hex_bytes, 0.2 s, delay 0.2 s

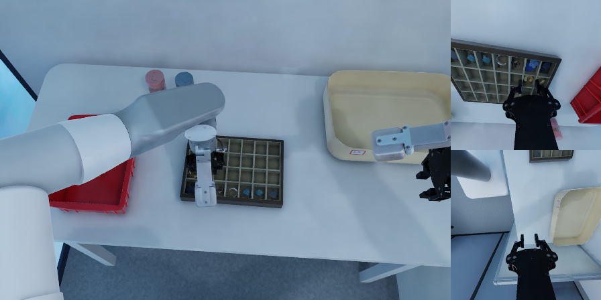R 353 593 231, 0 100 0, 7 0 100, 29. L -47 820 356, 0 100 -1, -100 0 -9, 34. Camera 862, 0 89 45, 100 0 0

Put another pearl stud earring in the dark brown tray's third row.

8008008008008008009357FB83C6D0800800800837
